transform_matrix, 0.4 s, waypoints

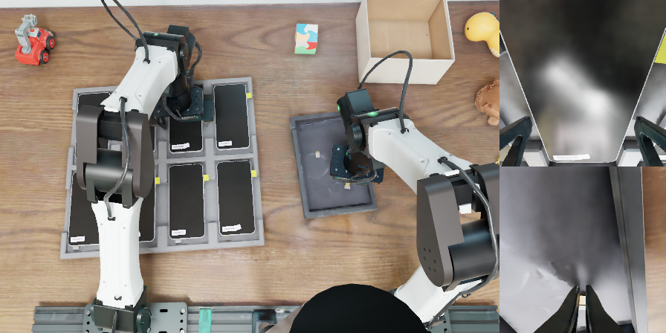R 292 -187 21, -2 0 -100, -19 -98 1, 8. L 424 175 20, -12 -1 -99, 6 -100 0, 91. Camera 18 15 885, 33 1 -94, 0 -100 -2
right matrix: 0.981 -0.191 -0.021 0.292 -0.191 -0.982 -0.002 -0.187 -0.020 0.006 -1.000 0.021; gripper: 0.008
left matrix: 0.991 0.061 -0.117 0.424 0.061 -0.998 -0.007 0.175 -0.117 -0.001 -0.993 0.020; gripper: 0.091

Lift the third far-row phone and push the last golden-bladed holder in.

right matrix: 0.980 -0.196 -0.020 0.292 -0.196 -0.981 -0.002 -0.187 -0.019 0.006 -1.000 0.021; gripper: 0.020
left matrix: 0.991 0.061 -0.116 0.424 0.061 -0.998 -0.007 0.175 -0.116 -0.001 -0.993 0.020; gripper: 0.092
